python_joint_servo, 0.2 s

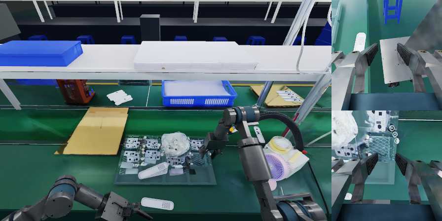R joints 138 -95 -94 -68 -2 104 7, 539 -219 89, 22 0 -98, -1 -100 -1, 46. L joints -87 -70 140 -124 -39 76 42, 242 71 59, -9 -64 -76, -99 14 1, 52. Torso joints 28. Base. Camera 49 2 797, 78 0 -63, 0 -100 0
right.servo_j([2.412, -1.664, -1.648, -1.193, -0.027, 1.820, 0.124])
right.gripper.move(0.046)
left.servo_j([-1.525, -1.216, 2.441, -2.168, -0.673, 1.328, 0.727])
left.gripper.move(0.052)
torso.move(0.028)
base.move(0.000, 0.000, 0.000)

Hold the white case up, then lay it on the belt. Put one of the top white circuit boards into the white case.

right.gripper.move(0.047)
left.gripper.move(0.053)
base.move(0.009, 0.002, 0.000)
